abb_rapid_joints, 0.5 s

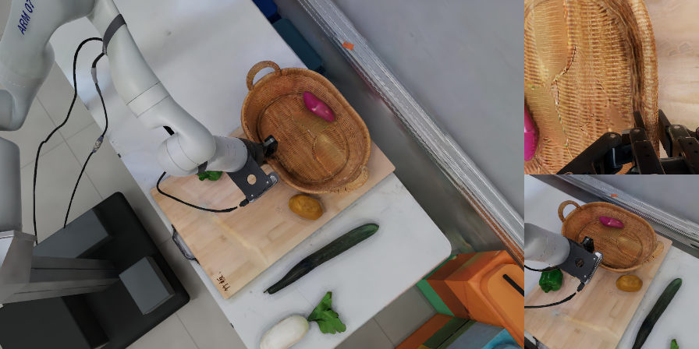R joints -124 -87 -38 -95 112 62 193, 591 -33 74, 42 15 -89, -78 -45 -44, 16. Camera 531 -313 1102, 4 23 -97, 99 -16 0
MoveAbsJ [-124.5,-86.7,-38.2,-95.0,111.7,62.0,192.8], vmax, fine, tool0;
g_MoveTo 16.3;

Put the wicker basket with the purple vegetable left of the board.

MoveAbsJ [-122.3,-86.0,-36.6,-92.6,114.7,65.1,189.3], vmax, fine, tool0;
g_MoveTo 0.0;
